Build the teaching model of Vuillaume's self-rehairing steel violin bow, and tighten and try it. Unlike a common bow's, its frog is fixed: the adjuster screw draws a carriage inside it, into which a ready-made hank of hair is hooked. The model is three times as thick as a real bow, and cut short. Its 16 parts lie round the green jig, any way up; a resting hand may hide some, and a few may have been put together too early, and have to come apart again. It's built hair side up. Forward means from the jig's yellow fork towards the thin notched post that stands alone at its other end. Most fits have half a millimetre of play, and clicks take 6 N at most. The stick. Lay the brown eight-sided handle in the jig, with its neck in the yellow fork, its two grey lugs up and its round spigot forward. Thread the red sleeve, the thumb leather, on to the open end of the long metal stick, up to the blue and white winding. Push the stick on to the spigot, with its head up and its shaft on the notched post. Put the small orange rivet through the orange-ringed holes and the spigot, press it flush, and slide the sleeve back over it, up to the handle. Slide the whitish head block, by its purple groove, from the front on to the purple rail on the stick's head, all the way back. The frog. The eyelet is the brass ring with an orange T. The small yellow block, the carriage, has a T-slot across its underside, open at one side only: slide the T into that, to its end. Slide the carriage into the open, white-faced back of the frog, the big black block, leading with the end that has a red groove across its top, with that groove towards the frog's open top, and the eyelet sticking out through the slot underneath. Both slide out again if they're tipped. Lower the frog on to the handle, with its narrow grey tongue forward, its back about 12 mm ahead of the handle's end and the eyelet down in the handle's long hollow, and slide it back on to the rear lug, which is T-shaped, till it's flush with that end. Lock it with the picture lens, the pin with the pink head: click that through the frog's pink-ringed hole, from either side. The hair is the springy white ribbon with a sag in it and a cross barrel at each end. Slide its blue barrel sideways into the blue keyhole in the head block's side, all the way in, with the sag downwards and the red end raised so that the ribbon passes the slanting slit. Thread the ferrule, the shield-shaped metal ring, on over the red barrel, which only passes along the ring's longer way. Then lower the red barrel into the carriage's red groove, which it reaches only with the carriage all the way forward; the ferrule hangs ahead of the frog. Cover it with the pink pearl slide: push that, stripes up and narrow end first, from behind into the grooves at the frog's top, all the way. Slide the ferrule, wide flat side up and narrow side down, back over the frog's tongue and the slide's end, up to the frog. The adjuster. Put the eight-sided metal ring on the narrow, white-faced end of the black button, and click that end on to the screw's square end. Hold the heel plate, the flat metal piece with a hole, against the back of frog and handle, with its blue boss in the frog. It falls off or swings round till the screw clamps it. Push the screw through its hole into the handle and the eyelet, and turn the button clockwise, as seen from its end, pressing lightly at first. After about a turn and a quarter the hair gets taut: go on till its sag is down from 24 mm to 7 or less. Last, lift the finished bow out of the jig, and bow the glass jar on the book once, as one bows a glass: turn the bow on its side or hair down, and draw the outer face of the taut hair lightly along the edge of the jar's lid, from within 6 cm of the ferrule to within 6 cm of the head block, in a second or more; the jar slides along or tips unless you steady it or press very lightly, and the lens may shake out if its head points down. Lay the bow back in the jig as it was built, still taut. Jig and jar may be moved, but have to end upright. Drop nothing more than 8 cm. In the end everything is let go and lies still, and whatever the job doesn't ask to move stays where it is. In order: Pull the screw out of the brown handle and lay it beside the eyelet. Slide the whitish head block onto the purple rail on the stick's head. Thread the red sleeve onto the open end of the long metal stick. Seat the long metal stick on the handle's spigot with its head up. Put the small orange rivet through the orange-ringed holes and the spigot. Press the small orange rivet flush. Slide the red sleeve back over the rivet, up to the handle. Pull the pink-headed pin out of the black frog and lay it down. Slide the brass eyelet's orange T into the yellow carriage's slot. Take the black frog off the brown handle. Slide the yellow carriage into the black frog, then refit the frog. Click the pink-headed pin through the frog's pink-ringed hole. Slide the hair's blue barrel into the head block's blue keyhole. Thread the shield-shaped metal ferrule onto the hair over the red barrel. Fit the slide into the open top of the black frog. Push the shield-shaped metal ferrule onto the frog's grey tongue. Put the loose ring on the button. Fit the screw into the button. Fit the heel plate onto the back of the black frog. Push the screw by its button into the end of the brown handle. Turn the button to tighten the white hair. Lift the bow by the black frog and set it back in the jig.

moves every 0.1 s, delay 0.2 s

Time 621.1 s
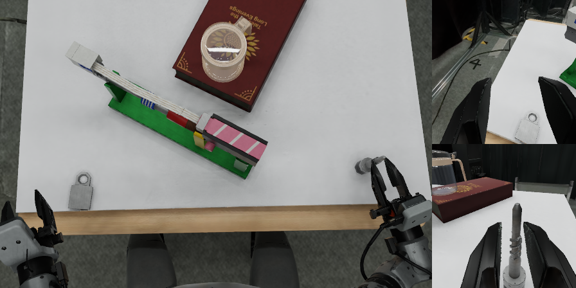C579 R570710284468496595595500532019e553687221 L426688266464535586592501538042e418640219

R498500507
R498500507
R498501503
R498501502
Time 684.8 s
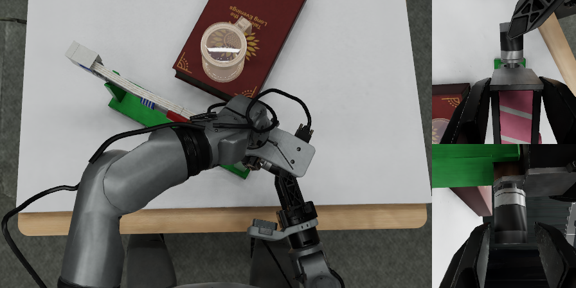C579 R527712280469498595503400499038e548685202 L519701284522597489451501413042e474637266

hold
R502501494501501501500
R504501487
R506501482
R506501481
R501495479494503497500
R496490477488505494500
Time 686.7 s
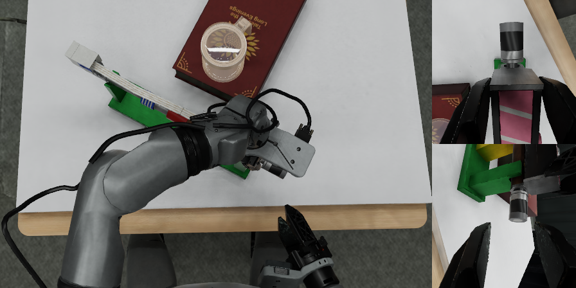C579 R527706260459536584518413545038e556666185 L519701284522597489451501413042e474637266

R505501501490500520500e517497512
R505501503490500521500e517498514
R505502504490500521500
R505503504490500521500
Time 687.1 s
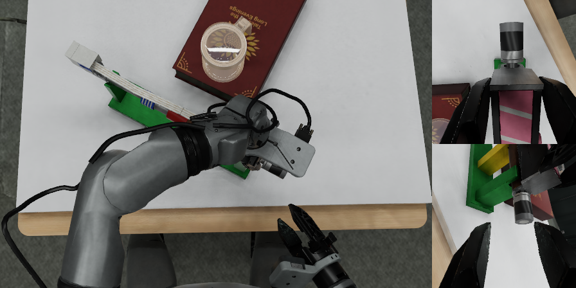C579 R528706261449534579538427556038e562666189 L519701284522597489451501413042e474637266

R505503505491498521500
R506503506491497521500
R506504507491497521500
R507504508491497520500
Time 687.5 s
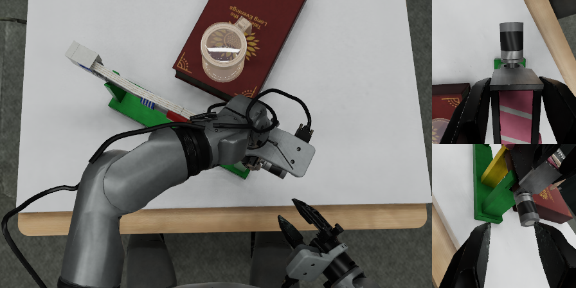C579 R529706263438527573552444565038e566667196 L519701284522597489451501413042e474637266

R507505510492496520500
R507505511492495519500
R508507512491494519500
R508507513491493518500
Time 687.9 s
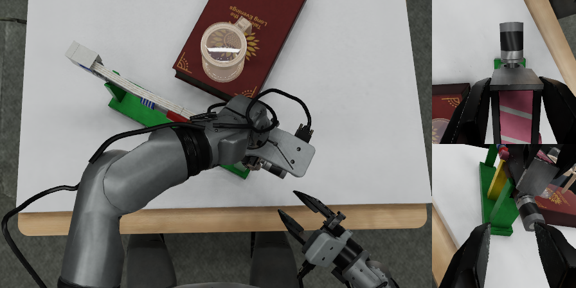C579 R529707266428519567557462573038e568671203 L519701284522597489451501413042e474637266

R509507515492493517500
R508507514492494514500
R509507512494496510500
R508506511495497507500
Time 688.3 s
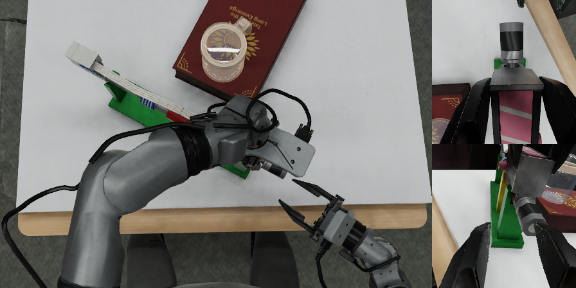C579 R530709271417506555554484583038e567677215 L519701284522597489451501413042e474637266

R507505510496498506500
R507504510496498505500
R507504510496498505500
R507503511497498504500
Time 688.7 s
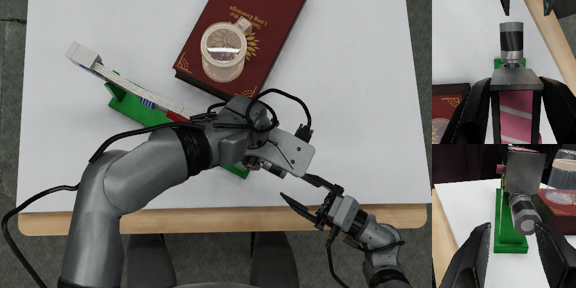C579 R530710273413500550549493587038e563681221 L519701284522597489451501413042e474637266

R508503511498499504500
R508502508
R508501506
R506500504
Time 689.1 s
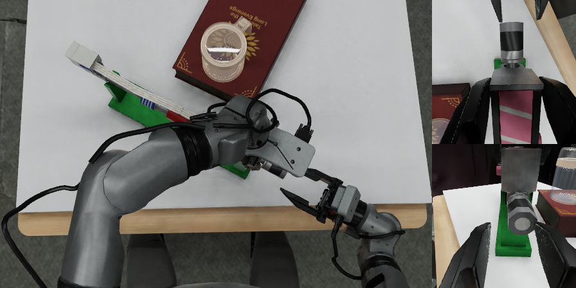C579 R531712276411497546546498589038e560683226 L519701284522597489451501413042e474637266

R505500505
R505499505
R504499505
R504498505
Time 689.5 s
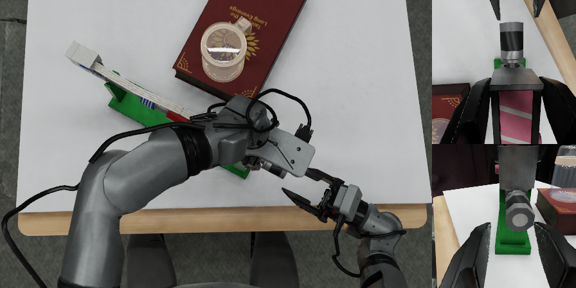C579 R531712275411497546546499589038e560683227 L519701284522597489451501413042e474637266

R504498505
R504499505
R504499505
R505499505
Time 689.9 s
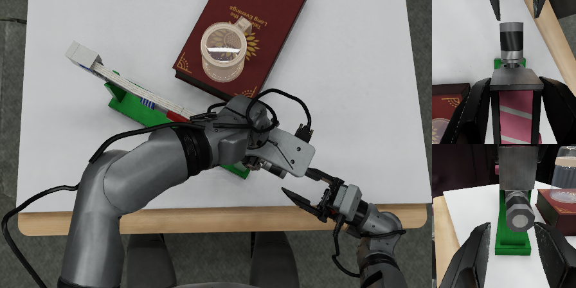C579 R531712275411497546546499589038e560683227 L519701284522597489451501413042e474637266

R504499505
R504499504
R504499505
R504499505
R504499505
R504499505
R504499505
R504499503
R503500502
R502500502
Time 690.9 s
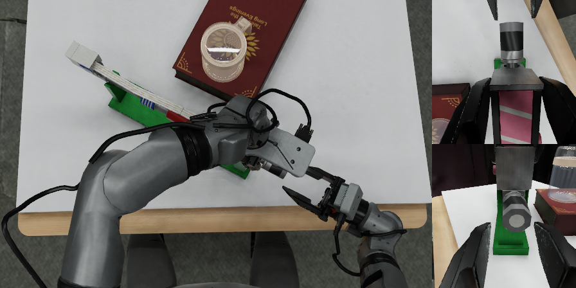C579 R532712276411497546546499589038e560683227 L519701284522597489451501413042e474637266

R501500502
hold
hold
R495499503
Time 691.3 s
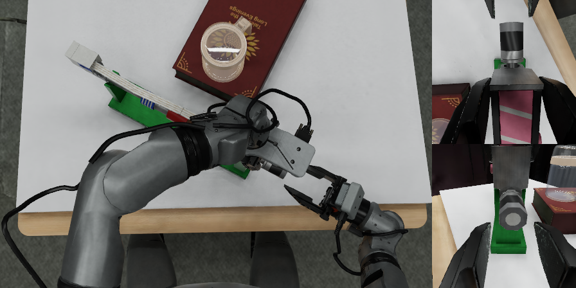C579 R532712277412498547547499588038e560683227 L519701284522597489451501413042e474637266

R490498505
R487499505
R490500503
R492500502
R491499502
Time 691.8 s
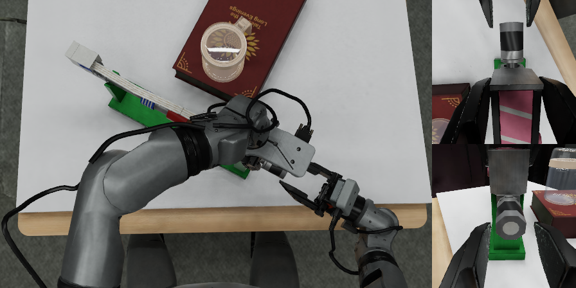C579 R530711279413497548548498587038e560683227 L519701284522597489451501413042e474637266

R490499503
R491500503
R491500503
R493500501
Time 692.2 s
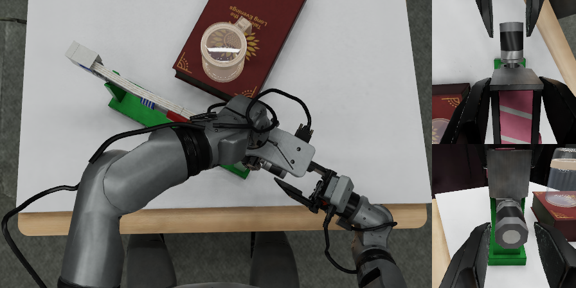C579 R528711280413497548548499587038e560683227 L519701284522597489451501413042e474637266

R495500500
R497499500
R497499500
R497500500
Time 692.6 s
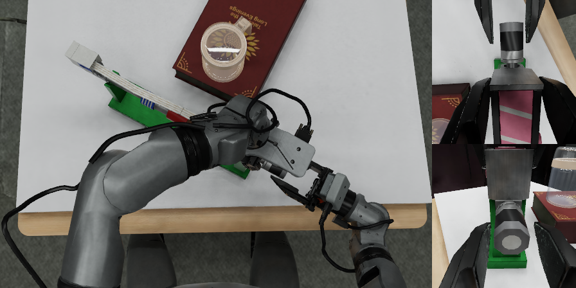C579 R526711281413497548548499588038e559683228 L519701284522597489451501413042e474637266

R498500500
R498500499
hold
hold
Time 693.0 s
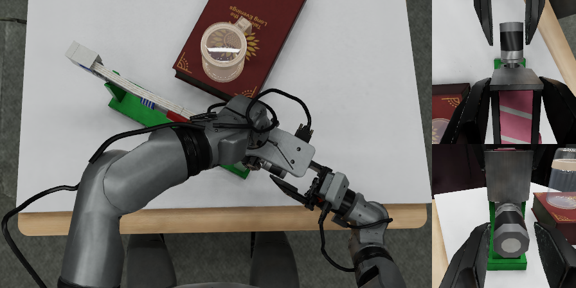C579 R526711281412497548548499588038e559683228 L519701284522597489451501413042e474637266

R498500499
R498500499
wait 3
R499500499499499499475
R500500499499500499475
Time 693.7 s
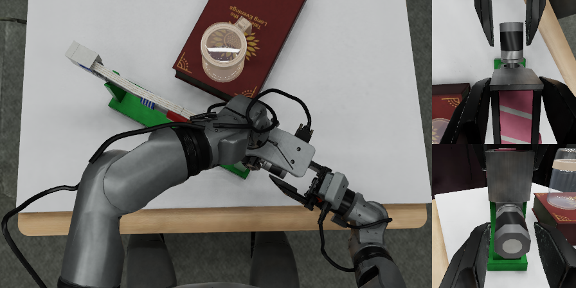C579 R526711281412497548548498588038e560683228 L519701284522597489451501413042e474637266

R500501499500500500487
R500501499500500500489
R501501500500500500489
R500501500499500500489
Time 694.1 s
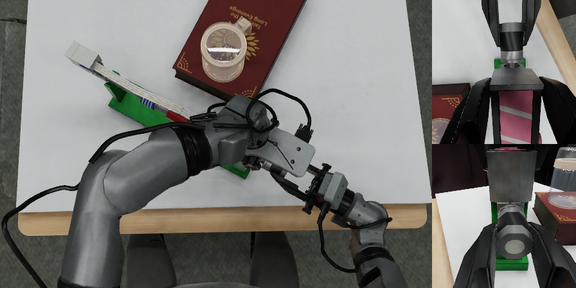C579 R525711281412497548548498588026e560683228 L519701284522597489451501413042e474637266

hold
R499501500
R499501500482499509490
R499501500466499518490
R498501500453499525490
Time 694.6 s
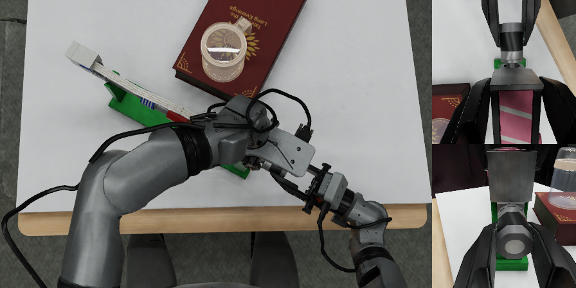C579 R525711281412498547547503588026e561682227 L519701284522597489451501413042e474637266

R498501499450499527490
R498501499449499527490
R499501499449499527490
R498501499450499527490
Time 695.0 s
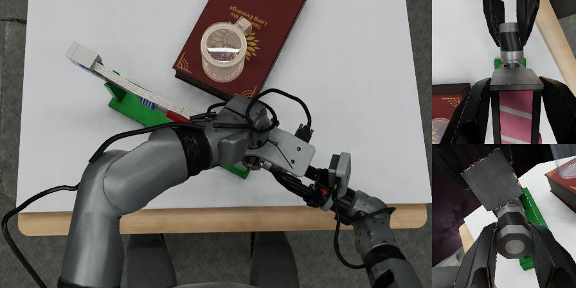C579 R526711281412498547536562570026e565679227 L519701284522597489451501413042e474637266

R498501498450499527490
R499501498450499527490
R499500498449499527490
R499500498449499527490
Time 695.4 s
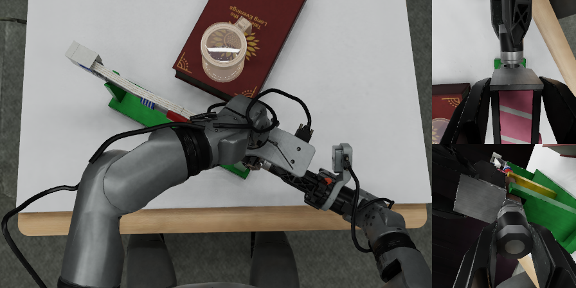C579 R526711282412499547514595529026e566677231 L519701284522597489451501413042e474637266

R500500497449499527490
R500500497466500519490
R501500497483501510490
R500499498495500503490
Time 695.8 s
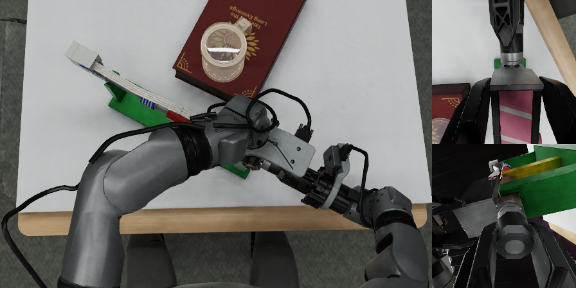C579 R525712282411500547483593468026e563677240 L519701284522597489451501413042e474637266

hold
hold
hold
hold
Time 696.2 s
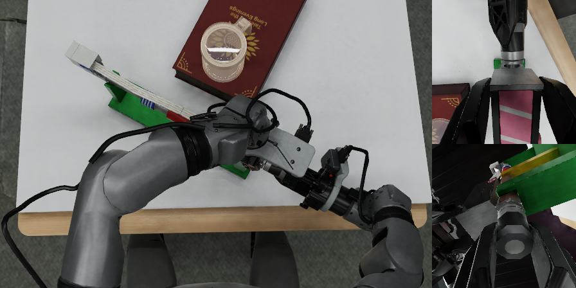C579 R526712281412499547481592465026e561677241 L519701284522597489451501413042e474637266

R500499499499500501514
R500499499499500501511
R500500500500501501506
R501499502
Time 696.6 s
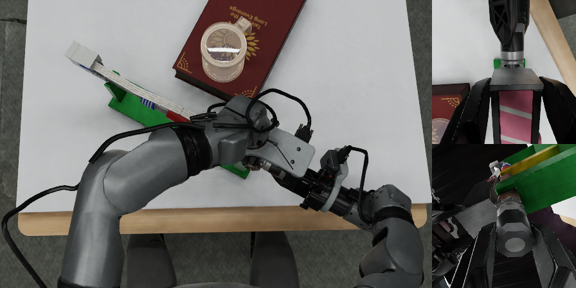C579 R525712281411499546480591464036e561677241 L519701284522597489451501413042e474637266

R501499502
R501500502
R501500502520501490500
R501500502540501479500
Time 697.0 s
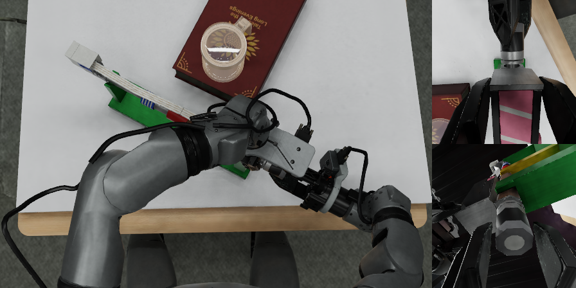C579 R525712281412499547479591464036e562677239 L519701284522597489451501413042e474637266

R499496505555502473500
R498495506559502470500
R499495507560502470500
R500494507560502470500
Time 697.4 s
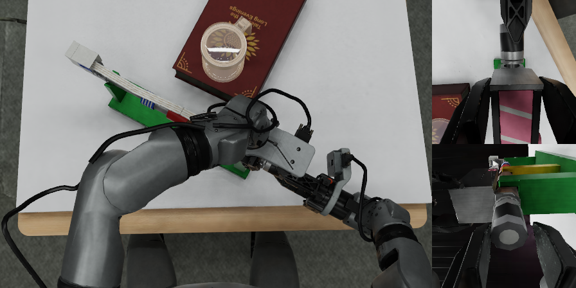C579 R525713279412499547507599514036e565678232 L519701284522597489451501413042e474637266

R501493508561502471500
R501493505560501470500
R502495503560501470500
R503497501559502469500
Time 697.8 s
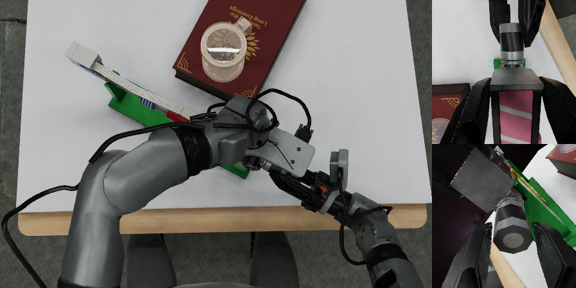C579 R525712281412498547537559572036e563680226 L519701284522597489451501413042e474637266

R503499500559502469500
R503498500559502469500
R503500498537501479500
R505504496515502488500
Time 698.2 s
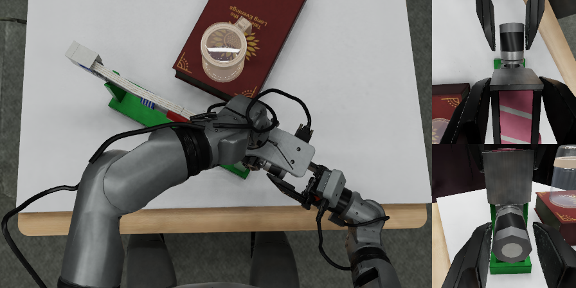C579 R524710282412495546547482587036e557684228 L519701284522597489451501413042e474637266

R503503496503500496478
R500501499501500499478
R501501500501501500488
R501500500500500500488
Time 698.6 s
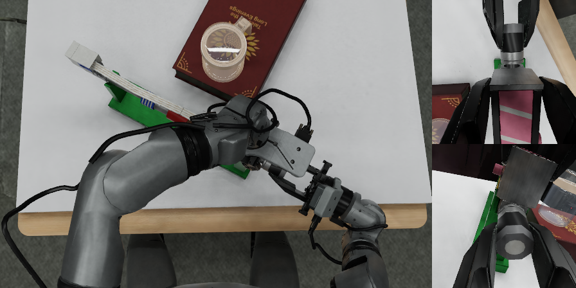C579 R525711280412498547544466583026e553686232 L519701284522597489451501413042e474637266

R502500501500501500488
R500500501
hold
R499500501483500509490
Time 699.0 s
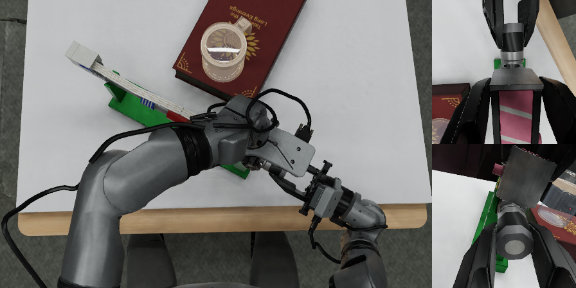C579 R525711280412497547545465583026e553686232 L519701284522597489451501413042e474637266

R500500500465499518490
R497500501454498524490
R496500501451498526490
R496500501450499527490
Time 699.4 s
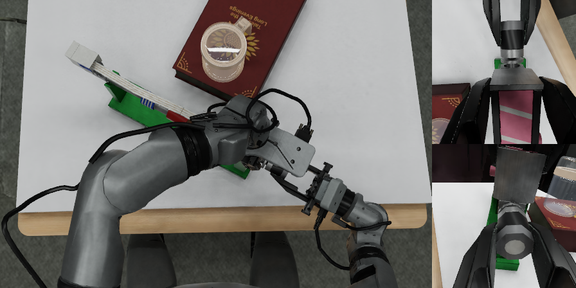C579 R526711280412499547547499588026e558684227 L519701284522597489451501413042e474637266

R496500501449499528490
R497501500449500528490
R497501500450499527490
R498500500450499527490
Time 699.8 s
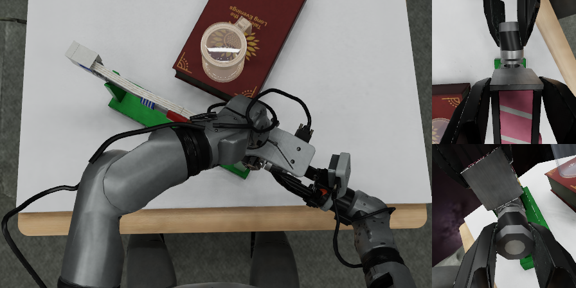C579 R525711281412498547536562570026e564680226 L519701284522597489451501413042e474637266

R498501499450499527490
R499501499449499527490
R500501498449499526490
R500500498449499526490
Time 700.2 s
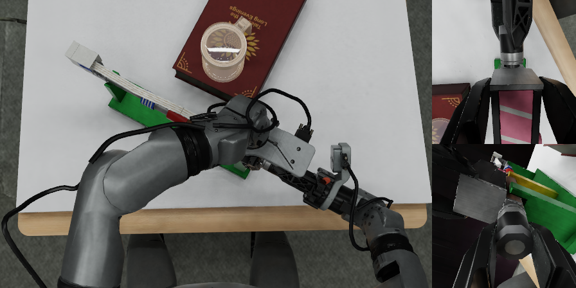C579 R525711282412499547513595528026e565678230 L519701284522597489451501413042e474637266

R501500498449500527490
R501500497466500518490
R502501497483501509490
R501500498496501503490
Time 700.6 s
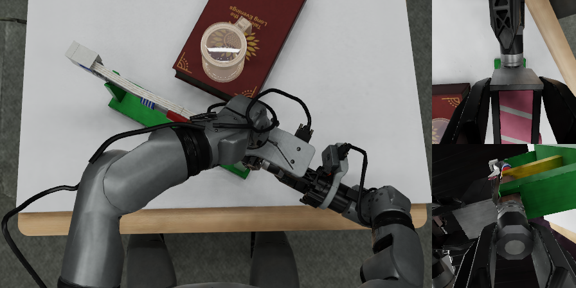C579 R525712282411499546482593467026e562678239 L519701284522597489451501413042e474637266

hold
hold
hold
R500500499499500501514
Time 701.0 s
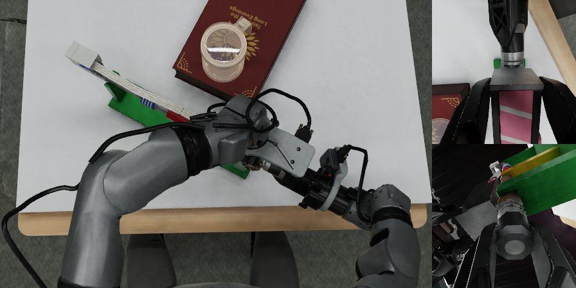C579 R525712281412499547480591465026e561678241 L519701284522597489451501413042e474637266

R500500499499500501510
R500500500500500500506
hold
hold
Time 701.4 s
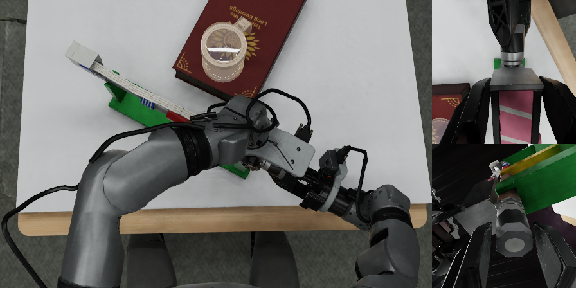C579 R525712281411499546480591463036e561678240 L519701284522597489451501413042e474637266

hold
R500499502520501490500
R501499502540502479500
R501496505555503473500
R499496507559502470500
R499495507560501469500
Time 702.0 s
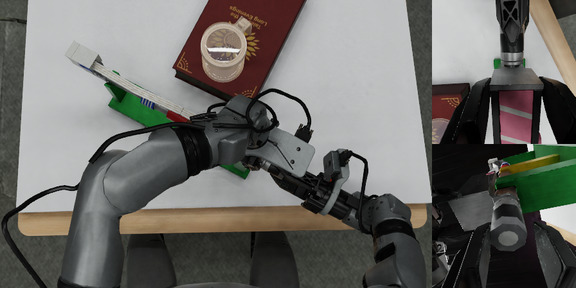C579 R525713280412499547497600497036e564679233 L519701284522597489451501413042e474637266

R500494506560501469500
R500493506561501470500
R500494505561501470500
R501495503560501470500
